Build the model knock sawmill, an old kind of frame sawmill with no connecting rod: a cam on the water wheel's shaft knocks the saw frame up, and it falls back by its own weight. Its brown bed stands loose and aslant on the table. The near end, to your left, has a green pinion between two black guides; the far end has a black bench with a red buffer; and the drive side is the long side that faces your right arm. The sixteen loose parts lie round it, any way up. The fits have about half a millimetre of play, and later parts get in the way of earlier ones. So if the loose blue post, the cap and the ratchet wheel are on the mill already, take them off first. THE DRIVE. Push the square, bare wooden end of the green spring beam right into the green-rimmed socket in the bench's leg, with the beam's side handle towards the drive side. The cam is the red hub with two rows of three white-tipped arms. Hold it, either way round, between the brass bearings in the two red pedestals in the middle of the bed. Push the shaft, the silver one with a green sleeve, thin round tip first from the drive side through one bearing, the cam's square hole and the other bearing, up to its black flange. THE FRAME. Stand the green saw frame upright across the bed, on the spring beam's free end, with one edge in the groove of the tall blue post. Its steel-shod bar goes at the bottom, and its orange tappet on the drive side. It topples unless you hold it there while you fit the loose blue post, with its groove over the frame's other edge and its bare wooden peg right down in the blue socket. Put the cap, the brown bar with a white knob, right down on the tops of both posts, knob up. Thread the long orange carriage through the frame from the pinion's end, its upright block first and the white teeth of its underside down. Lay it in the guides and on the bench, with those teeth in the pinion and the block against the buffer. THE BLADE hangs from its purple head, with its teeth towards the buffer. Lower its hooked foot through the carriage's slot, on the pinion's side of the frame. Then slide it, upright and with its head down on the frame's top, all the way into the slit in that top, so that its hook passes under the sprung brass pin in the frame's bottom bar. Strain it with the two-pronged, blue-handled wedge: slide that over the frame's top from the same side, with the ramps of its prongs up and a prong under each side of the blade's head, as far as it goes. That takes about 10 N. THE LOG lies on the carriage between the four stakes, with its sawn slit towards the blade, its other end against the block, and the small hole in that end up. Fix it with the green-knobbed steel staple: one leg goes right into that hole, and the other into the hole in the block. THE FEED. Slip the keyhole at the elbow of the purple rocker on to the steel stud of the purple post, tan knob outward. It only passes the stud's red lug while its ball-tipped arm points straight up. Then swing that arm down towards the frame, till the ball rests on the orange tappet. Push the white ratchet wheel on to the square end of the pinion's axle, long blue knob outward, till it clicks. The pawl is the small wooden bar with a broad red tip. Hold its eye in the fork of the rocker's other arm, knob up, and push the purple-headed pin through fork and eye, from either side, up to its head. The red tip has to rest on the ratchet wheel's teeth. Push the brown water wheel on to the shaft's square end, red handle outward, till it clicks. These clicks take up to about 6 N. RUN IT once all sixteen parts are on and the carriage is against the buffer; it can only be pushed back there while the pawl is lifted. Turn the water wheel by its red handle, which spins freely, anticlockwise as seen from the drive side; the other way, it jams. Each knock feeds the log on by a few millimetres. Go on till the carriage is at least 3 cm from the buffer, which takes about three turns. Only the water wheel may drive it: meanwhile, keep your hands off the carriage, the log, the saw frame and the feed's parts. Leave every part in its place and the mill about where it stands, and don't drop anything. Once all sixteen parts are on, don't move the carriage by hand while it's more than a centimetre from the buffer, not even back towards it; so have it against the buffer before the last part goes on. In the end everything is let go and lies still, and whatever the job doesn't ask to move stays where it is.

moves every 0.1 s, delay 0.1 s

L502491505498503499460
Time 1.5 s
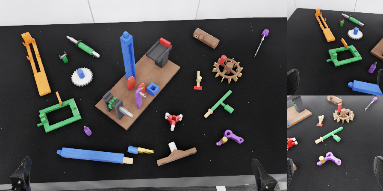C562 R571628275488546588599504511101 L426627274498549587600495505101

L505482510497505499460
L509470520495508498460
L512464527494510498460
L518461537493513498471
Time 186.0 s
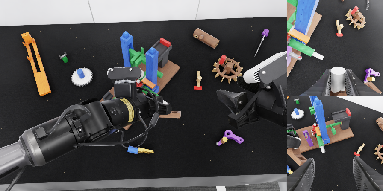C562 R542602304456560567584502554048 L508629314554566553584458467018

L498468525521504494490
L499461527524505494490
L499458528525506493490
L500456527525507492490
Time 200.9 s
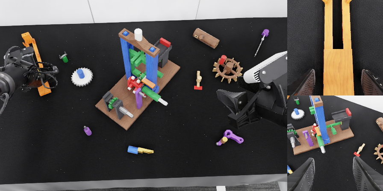C562 R542602304456560567584502554048 L412673353482589543592499540059

hold
L500500500501500499460
L500500500501500499460
L500500499500500500460
L501501498500500500465
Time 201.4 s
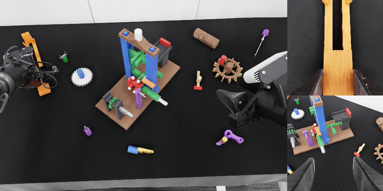C562 R542602304456560567584502554048 L412673354482588544592499540035

L501501498500500500465
L501501499500500500465
hold
hold
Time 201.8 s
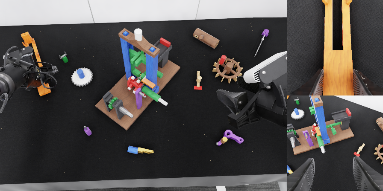C562 R542602304456560567584502554048 L412673354482588544592499540035

L499495500
L498488501
L500480500
L502472500501501500490
L512467494501505501490
L522465487501510501490
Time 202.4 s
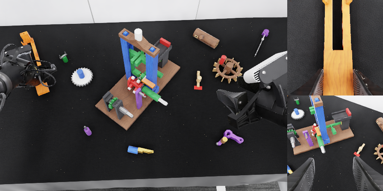C562 R542602304456560567584502554048 L412668352482589543592499539035

L530469481501514501490
L534474476500516501490
L532478476499515501490
L530479475499515502490
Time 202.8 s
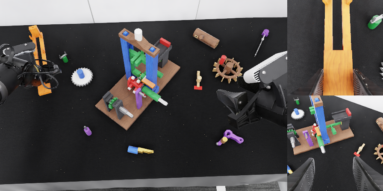C562 R542602304456560567584502554048 L422660346488588546597500524035

L530478473499516501490
L529479473500516501490
L529480471500517501490
L529480469499517501490
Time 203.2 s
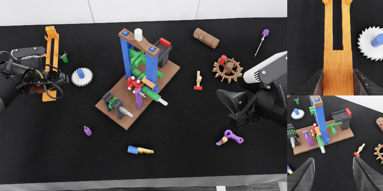C562 R542602304456560567584502554048 L431654337495588547600502507035

L526482471499516501490
L526484470499517500490
L526485467499518500490
L523487471499516500490
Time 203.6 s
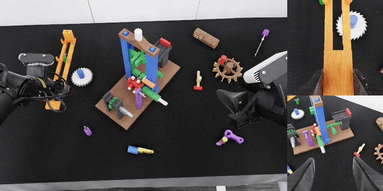C562 R542602304456560567584502554048 L439649327503589546599503488035

L522488469499516500490
L522488466500518500490
L519490470500516499490
L518491468499517499490
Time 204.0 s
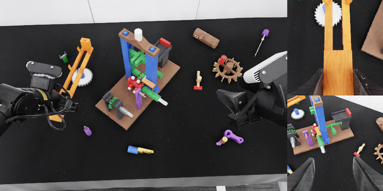C562 R542602304456560567584502554048 L446646317511589544595503470035

L519492464499518499490
L516493470499515500490
L513494470499515500490
L512495469499515499490
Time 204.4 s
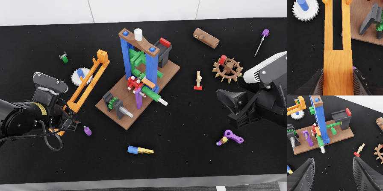C562 R542602304456560567584502554048 L450644308518590541589502455035

L509495476499512499490
L508496477499511499490
L508497478499511499490
L507497479499510499490
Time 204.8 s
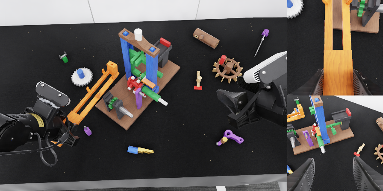C562 R542602304456560567584502554048 L453644300523590537583501445035

L511499486499509499490
L513500493499508499490
L513500497500507499490
L511500501500505499490
